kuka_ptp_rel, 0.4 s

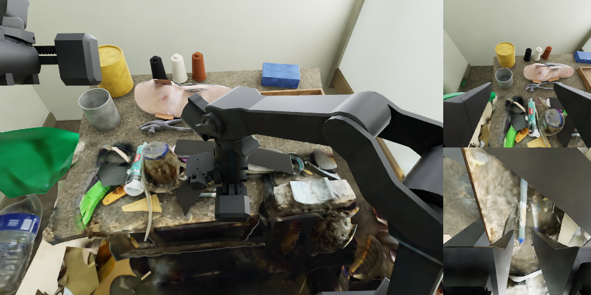R joints 41 112 77 -56 0 -48, 264 -24 22, -2 -2 -100, 100 -2 -2, 25. L joints 0 69 75 -45 1 0, 351 247 289, 78 -2 -63, -2 -100 1, 86. Camera 8 3 540, 59 -1 -81, -2 -100 0

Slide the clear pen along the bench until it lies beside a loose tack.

R: PTP_REL {A1 0.09, A2 0.51, A3 -0.80, A4 1.31, A5 0.00, A6 0.09}
R: GRIP(25.0)
